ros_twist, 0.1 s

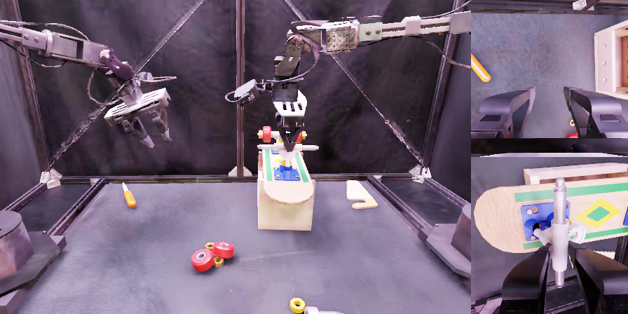R 166 -96 208, 20 -2 -98, 97 -10 20, 16. L 245 202 196, 32 -38 -87, -15 -92 35, 35. Camera -467 43 409, 94 -4 -34, -4 -100 0

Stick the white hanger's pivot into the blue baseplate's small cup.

right_twist: {linear: {x: 0.000, y: -0.003, z: -0.014}, angular: {x: -0.01, y: -0.06, z: 0.00}}
right_gripper: {position: 0.000}
left_twist: {linear: {x: 0.000, y: 0.000, z: 0.000}, angular: {x: 0.00, y: 0.00, z: 0.00}}
left_gripper: {position: 0.034}
